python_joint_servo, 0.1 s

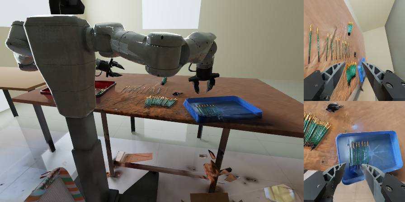R joints -169 -42 173 -104 19 50 60, 171 -624 138, 31 -14 -94, 10 -98 18, 46. L joints 36 -41 -17 -110 -140 15 17, 423 -77 169, 33 -87 -36, -10 -41 91, 47. Camera -618 -468 416, 90 14 -40, 16 -99 0
right.servo_j([-2.950, -0.725, 3.020, -1.816, 0.326, 0.878, 1.056])
right.gripper.move(0.046)
left.servo_j([0.624, -0.721, -0.302, -1.926, -2.442, 0.255, 0.294])
left.gripper.move(0.047)

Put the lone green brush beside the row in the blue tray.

finish()
